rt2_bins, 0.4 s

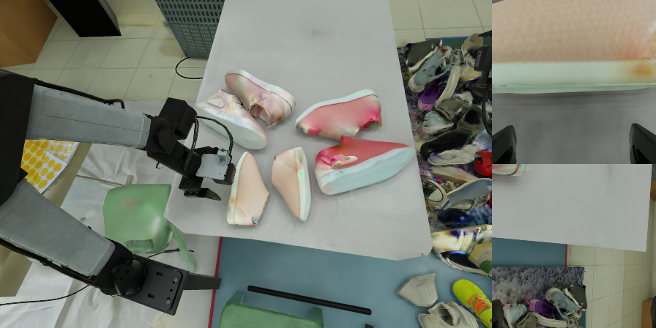R 571 -284 194, 56 55 -62, 65 16 74, 95. L 248 215 65, 3 -46 -89, -100 -5 0, 72. Camera 63 8 630, 39 25 -89, 26 -95 -15

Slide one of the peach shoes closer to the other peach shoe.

0 128 128 128 128 128 128 5 127 127 127 128 129 128 65
